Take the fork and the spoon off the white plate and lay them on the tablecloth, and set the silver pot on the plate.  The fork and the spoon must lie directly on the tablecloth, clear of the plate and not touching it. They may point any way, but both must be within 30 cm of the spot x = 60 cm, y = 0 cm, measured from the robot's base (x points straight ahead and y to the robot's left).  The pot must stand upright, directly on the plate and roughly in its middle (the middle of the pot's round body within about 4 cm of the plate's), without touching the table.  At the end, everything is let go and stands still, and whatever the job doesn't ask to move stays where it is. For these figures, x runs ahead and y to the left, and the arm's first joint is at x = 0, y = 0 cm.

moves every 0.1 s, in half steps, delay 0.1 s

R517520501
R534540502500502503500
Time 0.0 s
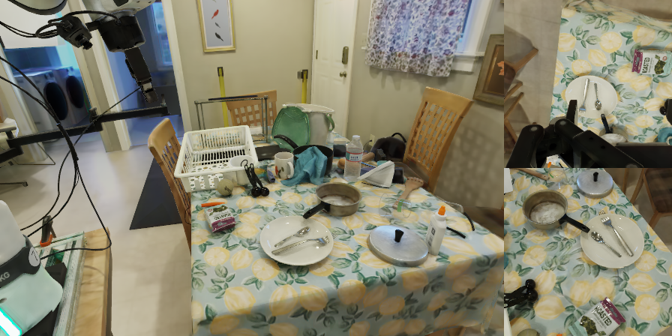C526 R444534403523597496459514590088e341462326

R565576504501504504491
R592606505502506506491
R612628503502508509488
R620638504501508510495
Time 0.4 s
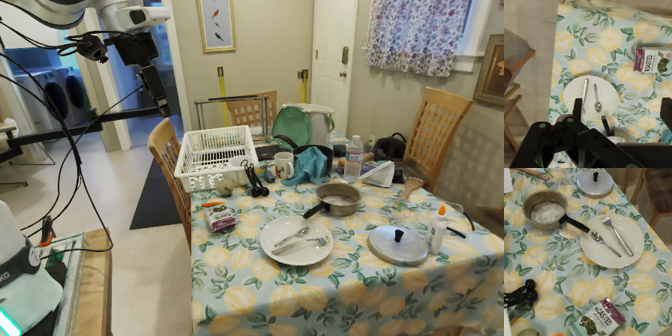C526 R453546404521598497461511591077e350457332

R623640504502506511491
R624638508502506511495
R624636511502506511489
R626632517502506511494
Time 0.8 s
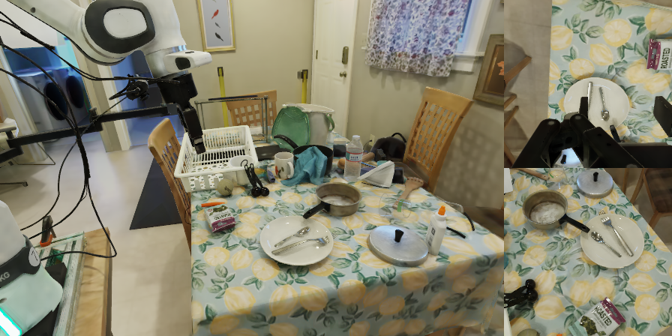C526 R469567403516599497464509593066e371451343

R629632520502506511490
R632634523504508510495
R633636522504510510490
R633638522504510510494
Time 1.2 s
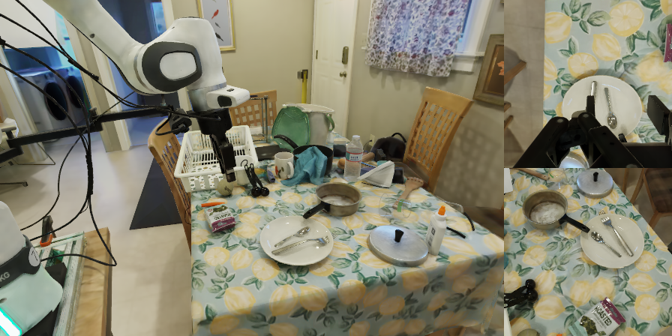C526 R483584404511599497466506594056e395452351

R635640521504510510490
R636640522505510509495
R636640522504510507489
R636642519504510507494
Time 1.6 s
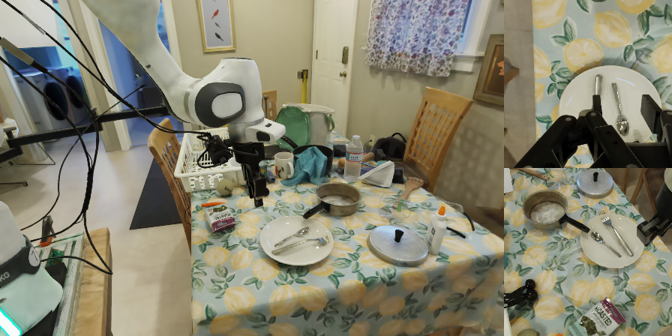C526 R499603405505600499469503595044e421462356

R633638519502508506490
R632636518502508506495
R614614515502506506494
R597592511
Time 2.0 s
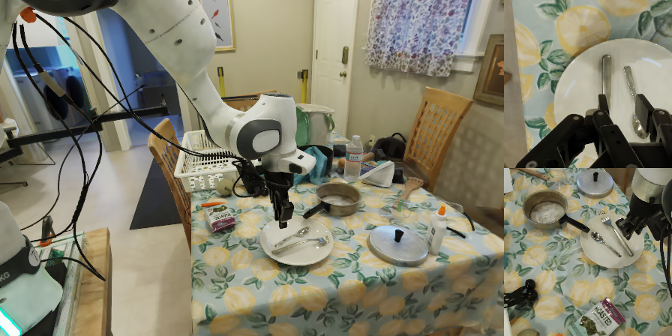C526 R515623407501600500475500597033e440479360

R566554506
R542524503
R524502500
R516492497
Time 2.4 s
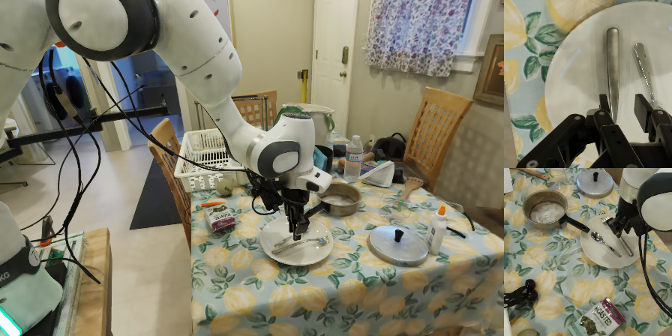C526 R523633409500600502477498597032e449490362

R510490496
R507494496
R502498496
hold
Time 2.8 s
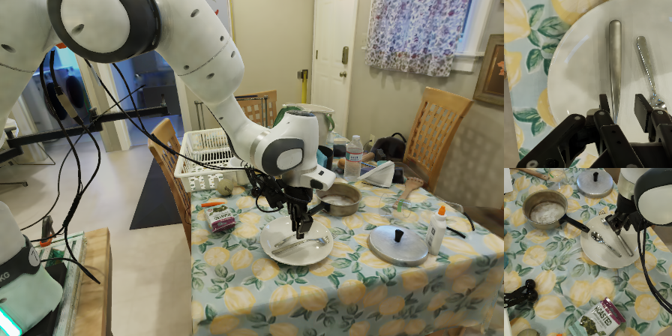C526 R525632409500600501475499597032e449491362

hold
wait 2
R500526503500496500500
R501552504500494500500
R502566506
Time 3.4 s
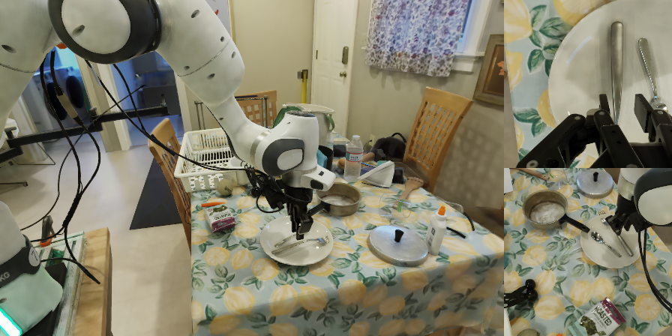C526 R525633408499600500474500597032e449492362

R507570508
R512552508
R516534510503498495500
R518516508502500493494
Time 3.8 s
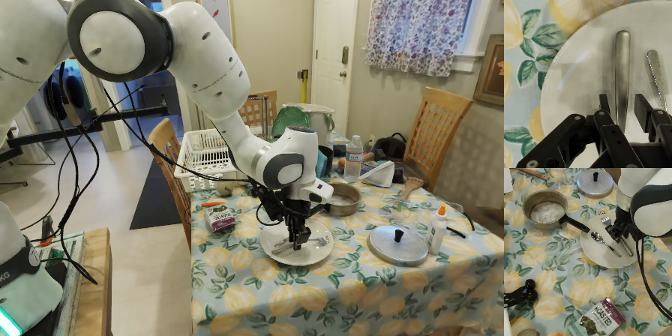C526 R523642408497600500473499596032e452497363

R518504508502500493494
R515500508502500493493
R514500507502500493500
R511502506500500494495
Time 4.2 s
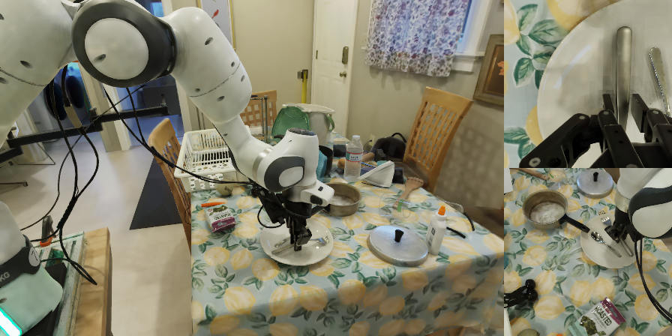C526 R524643408497600500472499596023e453498363

R510502505
R508502503502500496477
R505502503502500496479
R503502500502502499483
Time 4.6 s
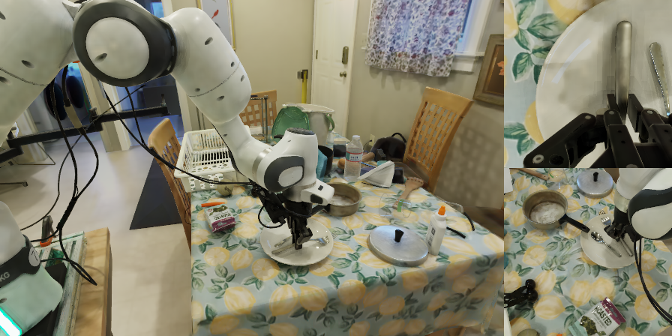C526 R525643409499600500472499596013e452498364

R500502500500502500487
R499486498500502500487
R499470498500502500487
R499432498
R499394498
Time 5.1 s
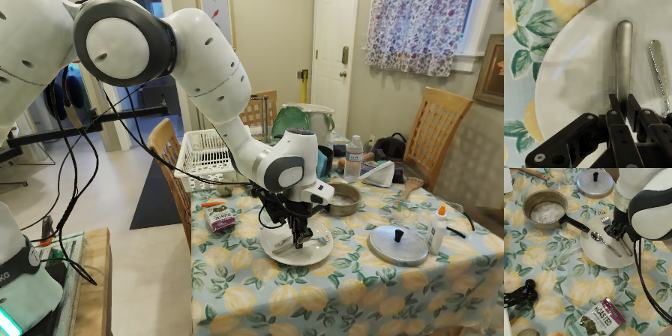C526 R526642409500600501472499596013e452497364

R492376497
R479374494
R467408492499502508490
R460442490501502510490
